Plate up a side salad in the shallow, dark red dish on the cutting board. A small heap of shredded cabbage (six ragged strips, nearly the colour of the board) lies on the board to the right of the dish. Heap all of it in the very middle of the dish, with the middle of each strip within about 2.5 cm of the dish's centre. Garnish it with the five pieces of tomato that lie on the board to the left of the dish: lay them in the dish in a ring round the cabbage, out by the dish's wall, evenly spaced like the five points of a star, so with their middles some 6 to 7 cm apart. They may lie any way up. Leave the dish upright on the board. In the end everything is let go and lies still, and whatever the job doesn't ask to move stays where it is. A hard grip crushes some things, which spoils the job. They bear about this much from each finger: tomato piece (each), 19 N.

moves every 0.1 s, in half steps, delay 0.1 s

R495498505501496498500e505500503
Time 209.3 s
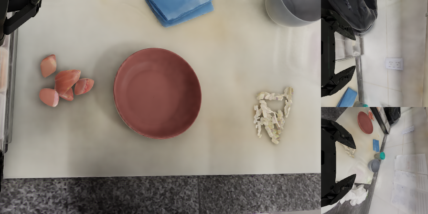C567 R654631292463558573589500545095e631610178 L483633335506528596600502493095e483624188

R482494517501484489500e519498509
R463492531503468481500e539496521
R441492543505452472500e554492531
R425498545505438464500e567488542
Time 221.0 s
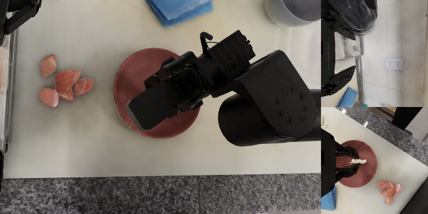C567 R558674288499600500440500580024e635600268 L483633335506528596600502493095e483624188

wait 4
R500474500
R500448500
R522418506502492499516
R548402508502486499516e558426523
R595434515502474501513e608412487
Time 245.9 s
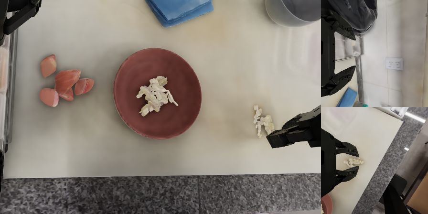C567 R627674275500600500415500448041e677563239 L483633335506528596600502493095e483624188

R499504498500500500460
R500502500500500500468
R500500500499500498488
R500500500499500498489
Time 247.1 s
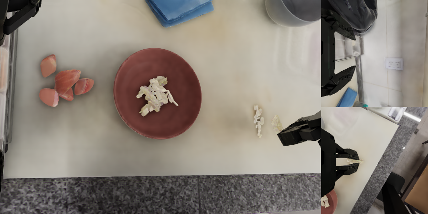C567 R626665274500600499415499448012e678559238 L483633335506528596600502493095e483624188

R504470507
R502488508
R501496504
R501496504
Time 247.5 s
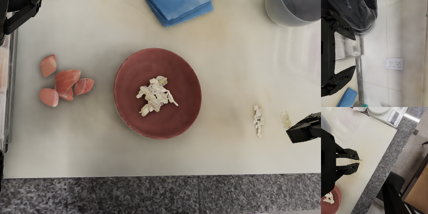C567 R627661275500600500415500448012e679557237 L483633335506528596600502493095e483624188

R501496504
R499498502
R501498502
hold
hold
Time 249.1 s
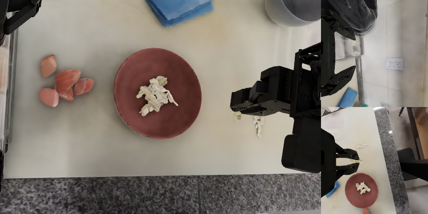C567 R591656284502600501403501523012e667577252 L483633335506528596600502493095e483624188

R357502506499562504490e378622554
R355510502496562507490
R365518506497560505490
R409538500497536503490
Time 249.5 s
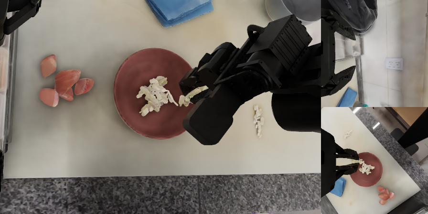C567 R566657288501600501425500566011e646597262 L483633335506528596600502493095e483624188

R450552499499512502490
R488548501e487494514
R498538494e497484519
R505514505501498498514
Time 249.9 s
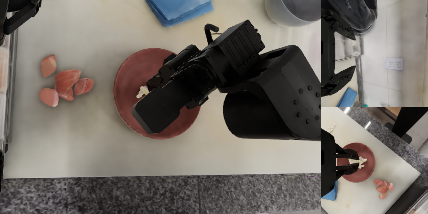C567 R556666287499600499433500574011e635602266 L483633335506528596600502493095e483624188

R505504505501500498514
R502502501501500498511
hold
hold
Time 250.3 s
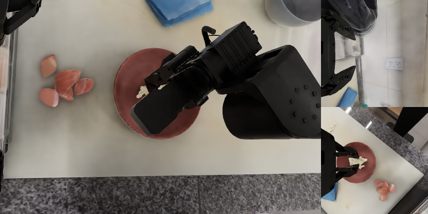C567 R556667288500600500433500574023e635601267 L483633335506528596600502493095e483624188

hold
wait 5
R502472501
R504444501
R549442499501474504515
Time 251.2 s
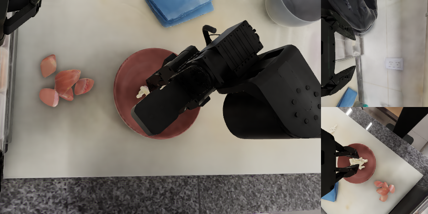C567 R557664287501600499433501574023e637599267 L483633335506528596600502493095e483624188

R598454494501450502515e627410480
R644478496502444499511e653388452
R654490502506440498500
R664500494503442497500
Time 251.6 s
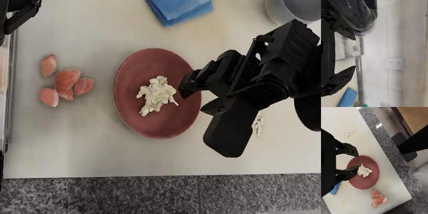C567 R575657285498600499410499543037e657584262 L483633335506528596600502493095e483624188

R662502493501440498500
R659516496501450496500
R654530495501456496500
R616538491499476496500
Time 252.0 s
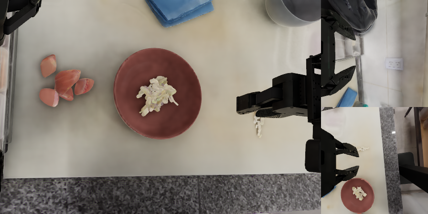C567 R604660282499600500400499501037e674566247 L483633335506528596600502493095e483624188

R579540495499492498500
R535524492
R514510492
R499502496
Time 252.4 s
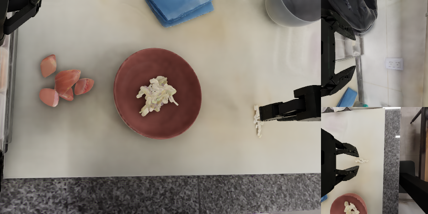C567 R618666282500600500400500493037e677561241 L483633335506528596600502493095e483624188

R499500496
R499500496
R499500496
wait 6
R502516501500508500500
R506532500500514500500
R508542498499510498500
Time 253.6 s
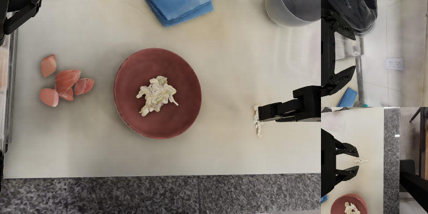C567 R618667282499600500400499497037e677562241 L483633335506528596600502493095e483624188

R503544497
R499534498
R499524498
R500512500500500500463
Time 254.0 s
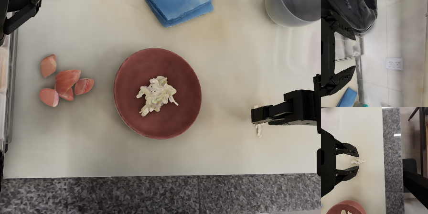C567 R619674282500600500400500500037e676564242 L483633335506528596600502493095e483624188

R500506500500500500463
R502502501500500500472
R502502501500500500482
R502502501500500500482
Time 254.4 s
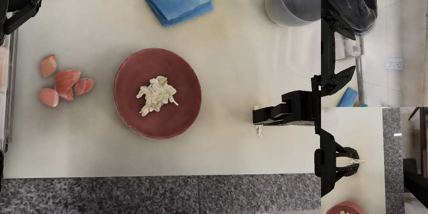C567 R618675281500600500400500500019e676565242 L483633335506528596600502493095e483624188

R502502501500500500482
R502490501
R502476501
R501450502
R499430504
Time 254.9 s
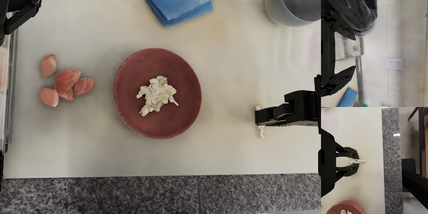C567 R619672281500600499400500500019e677563241 L483633335506528596600502493095e483624188

R500434508
R503444510
R502468506
R502488506
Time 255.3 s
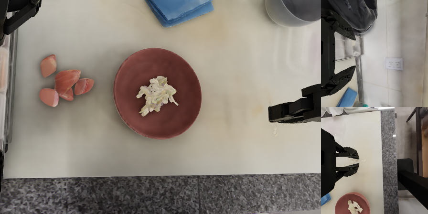C567 R619661281499600499400499500019e678559239 L483633335506528596600502493095e483624188

hold
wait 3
R475494507502510499490
R449490512500522500490
R404488512499536502490
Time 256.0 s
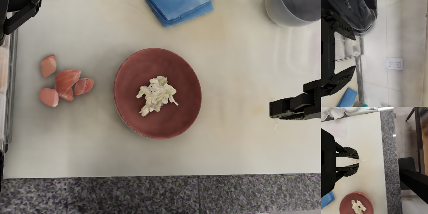C567 R616659283500600500400500506019e677560240 L483633335506528596600502493095e483624188

R378488517500548500490
R354490513499550502490
R347492511497550505490
R345496511497552505490
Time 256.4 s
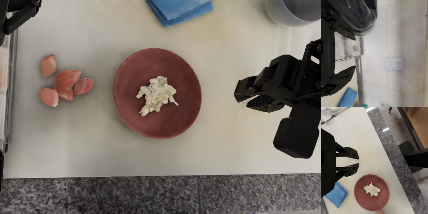C567 R594657288502600501410502543019e669572253 L483633335506528596600502493095e483624188

R346498513499552504490e373612582
R349504510499550504490e357598574
R351508508497548505490
R397528503499530502490
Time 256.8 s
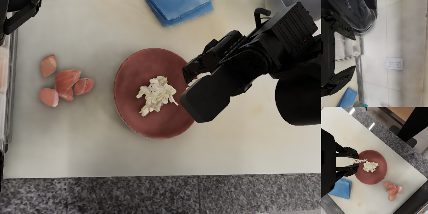C567 R567657292501600500434501575019e646590268 L483633335506528596600502493095e483624188

R438544502501514502490
R481546499498506501490e478500510
R493536496e493488512
R502512506502500499514
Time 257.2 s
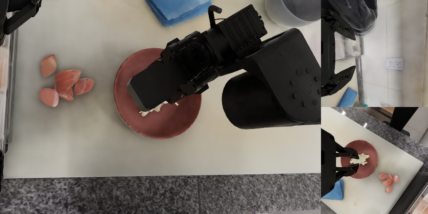C567 R556664292499600499442500582019e633596273 L483633335506528596600502493095e483624188

R503504503502500499512
R500502500500500500511
hold
hold
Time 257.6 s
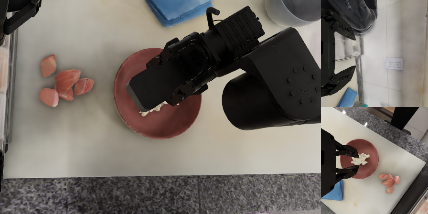C567 R556665293500600500442500582029e633595274 L483633335506528596600502493095e483624188

hold
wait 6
R500478500
R500458500
R458448507500504515530
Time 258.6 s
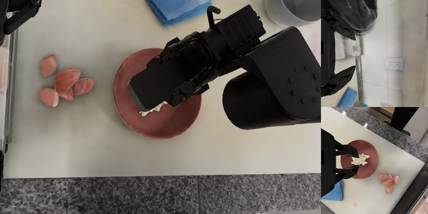C567 R556663292500600499442501582030e632594275 L483633335506528596600502493095e483624188

R422452511497510528530e480496512
R396472508495514536523e470518498
R389486512496514538509
R413498501494512531500
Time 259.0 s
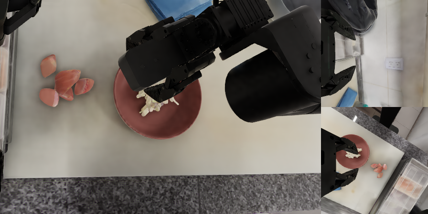C567 R540655295480598499449491586058e629595276 L483633335506528596600502493095e483624188

R439502496495510520500
R470502496496504509500
R489502497
hold
